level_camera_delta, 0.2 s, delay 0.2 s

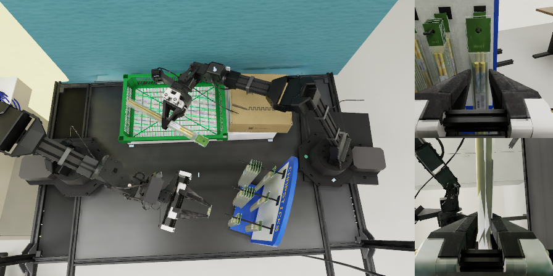R -131 799 319, -48 13 -87, 7 99 11, 9. L -5 740 61, 96 2 -29, -29 1 -96, 21. Camera 1032, 0 95 33, 100 0 0

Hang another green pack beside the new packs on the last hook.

R500500500500500500496 L518510495499500499479
